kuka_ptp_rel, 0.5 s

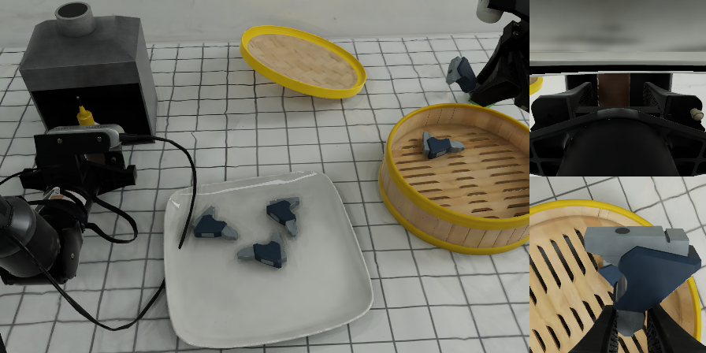R joints 0 114 -101 23 63 -77, 473 -207 151, 29 35 -89, 93 -34 17, 15. L joints -1 127 -49 0 -62 -1, 509 302 39, 98 1 -22, -1 100 0, 61. Camera -4 67 527, 68 -1 -74, -3 -100 -1

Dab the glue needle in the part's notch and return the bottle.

R: PTP_REL {A1 3.65, A2 -1.19, A3 6.99, A4 20.87, A5 -0.65, A6 23.20}
R: GRIP(0.0)
L: PTP_REL {A1 -0.07, A2 -0.48, A3 0.12, A4 -0.06, A5 0.26, A6 0.14}
L: GRIP(17.6)
